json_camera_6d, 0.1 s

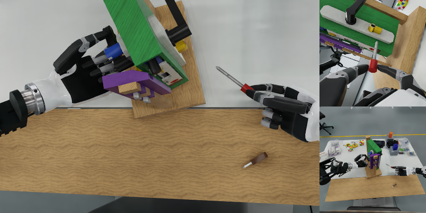R 156 -30 710, -94 -29 19, 28 -29 92, 14, tips -4 119 202, -4 154 207, -13 120 143, -34 125 144, -52 130 146. L -86 -125 693, 62 -73 -28, 42 1 91, 17, tips 11 117 205, 12 155 209, 20 119 144, 41 125 145, 59 131 146. Camera 859, -21 -8 -97
{"right": {"position": [0.156, -0.030, 0.710], "rotation": [0.207, -0.913, -0.351, 0.275, -0.290, 0.916], "gripper": 0.014, "thumb": [-0.004, 0.119, 0.202], "index": [-0.004, 0.154, 0.207], "middle": [-0.013, 0.120, 0.143], "ring": [-0.034, 0.125, 0.144], "little": [-0.052, 0.130, 0.146]}, "left": {"position": [-0.086, -0.125, 0.693], "rotation": [0.662, 0.679, -0.318, 0.423, 0.012, 0.906], "gripper": 0.017, "thumb": [0.011, 0.117, 0.205], "index": [0.012, 0.155, 0.209], "middle": [0.020, 0.119, 0.144], "ring": [0.041, 0.125, 0.145], "little": [0.059, 0.131, 0.146]}}

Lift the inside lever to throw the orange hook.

{"right": {"position": [0.157, -0.030, 0.710], "rotation": [0.207, -0.914, -0.350, 0.275, -0.289, 0.917], "gripper": 0.000, "thumb": [-0.004, 0.118, 0.203], "index": [-0.004, 0.154, 0.208], "middle": [-0.013, 0.120, 0.143], "ring": [-0.034, 0.125, 0.144], "little": [-0.052, 0.130, 0.146]}, "left": {"position": [-0.081, -0.121, 0.686], "rotation": [0.688, 0.702, -0.183, 0.352, -0.102, 0.930], "gripper": 0.000, "thumb": [0.011, 0.116, 0.205], "index": [0.012, 0.155, 0.209], "middle": [0.020, 0.119, 0.144], "ring": [0.041, 0.125, 0.145], "little": [0.059, 0.131, 0.146]}}
